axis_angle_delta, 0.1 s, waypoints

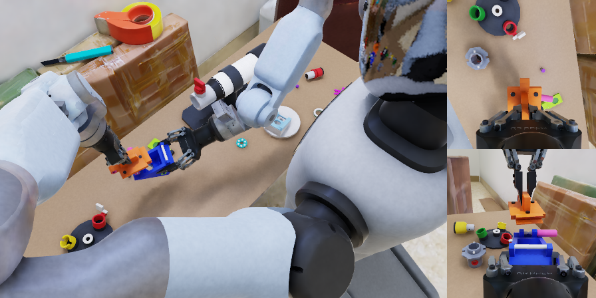R 424 156 598, 42 82 -39, 90 -42 10, 60. L 437 218 670, 2 -24 -97, 96 -26 8, 12. Camera -15 357 1415, 36 -37 -86, -72 -70 0

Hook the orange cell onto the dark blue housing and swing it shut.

right position: 0.2 0.5 0.6; rotation: 0.83 -0.55 -0.07 2.9; gripper: 1.9
left position: 0.2 0.0 0.0; rotation: 0.65 -0.35 -0.67 8.3; gripper: 0.0
